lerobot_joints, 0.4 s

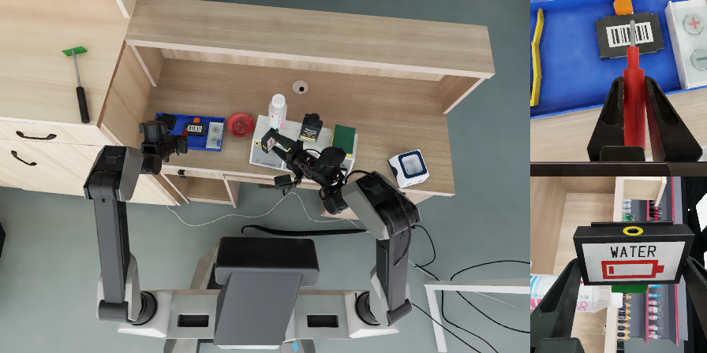R joints 29 121 -46 -76 25 -99, 417 -43 274, 60 80 -5, 0 7 100, 76. L joints -3 139 -71 -31 -11 5, 526 263 78, 69 -24 -68, -25 -96 9, 16. Camera 54 -10 1018, 33 -1 -94, 0 -100 1
{"right_j1.pos": 28.6, "right_j2.pos": 121.3, "right_j3.pos": -46.1, "right_j4.pos": -76.4, "right_j5.pos": 25.3, "right_j6.pos": -98.7, "right_grip.pos": 72, "left_j1.pos": -3.2, "left_j2.pos": 138.8, "left_j3.pos": -71.5, "left_j4.pos": -30.5, "left_j5.pos": -10.6, "left_j6.pos": 5.1, "left_grip.pos": 15}

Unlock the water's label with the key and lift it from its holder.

{"right_j1.pos": 28.4, "right_j2.pos": 121.3, "right_j3.pos": -46.2, "right_j4.pos": -76.4, "right_j5.pos": 25.4, "right_j6.pos": -98.6, "right_grip.pos": 33, "left_j1.pos": -0.5, "left_j2.pos": 145.3, "left_j3.pos": -80.9, "left_j4.pos": -29.7, "left_j5.pos": -5.2, "left_j6.pos": 4.5, "left_grip.pos": 0}
